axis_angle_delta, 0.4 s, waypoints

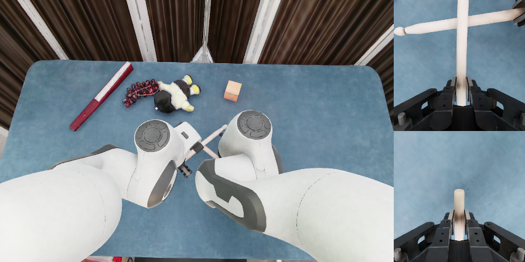R 453 -85 81, 3 7 -100, -79 62 2, 14. L 441 57 83, 10 -10 -99, -71 -70 0, 14. Camera 233 1 880, 37 1 -93, 6 -100 2

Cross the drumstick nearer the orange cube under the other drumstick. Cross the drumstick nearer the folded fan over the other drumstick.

right position: 0.6 0.0 -3.8; rotation: 0.10 -0.99 -0.12 1.6; gripper: 0.0
left position: 1.0 -0.3 -3.8; rotation: 0.54 0.62 0.57 1.8; gripper: 0.0
